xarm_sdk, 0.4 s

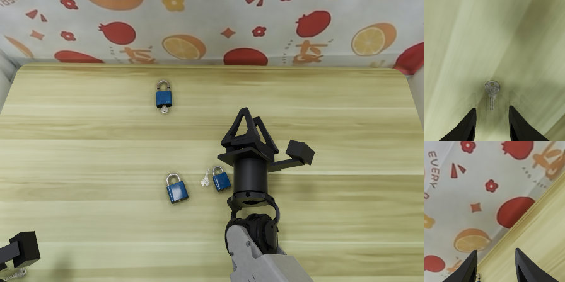R 522 -114 87, 100 -2 2, 0 -60 -80, 36. L 247 294 24, 2 -1 -100, -89 -45 -2, 31. Camera 242 -56 561, 44 2 -90, 3 -100 -1
right.set_servo_cartesian([521.6, -113.8, 86.5, -88.8, -36.7, -92.2])
right.set_gripper_position(344)
left.set_servo_cartesian([247.5, 294.4, 24.2, -178.9, -1.0, -63.4])
left.set_gripper_position(294)

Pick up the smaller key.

right.set_servo_cartesian([521.6, -113.8, 86.5, -88.8, -36.7, -92.1])
right.set_gripper_position(360)
left.set_servo_cartesian([245.0, 295.3, 12.6, -178.8, -0.4, -63.0])
left.set_gripper_position(194)
